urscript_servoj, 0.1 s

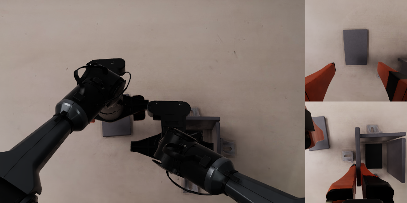R joints 51 105 -68 -17 50 61, 273 -37 95, 29 -2 -96, -4 -100 1, 9. L joints -34 115 -84 2 60 -34, 351 92 79, 11 0 -99, 6 -100 1, 91. Camera 60 5 899, 37 0 -93, -1 -100 0
servoj([0.8987, 1.8373, -1.1953, -0.2950, 0.8680, 1.0708]) # right
rq_move(233) # right
servoj([-0.5880, 2.0040, -1.4603, 0.0279, 1.0385, -0.6005]) # left
rq_move(22) # left

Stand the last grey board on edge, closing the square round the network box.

servoj([0.9132, 1.8733, -1.1544, -0.3197, 0.7777, 1.1170]) # right
rq_move(255) # right
servoj([-0.5805, 2.0548, -1.4036, 0.0334, 0.9432, -0.6047]) # left
rq_move(20) # left
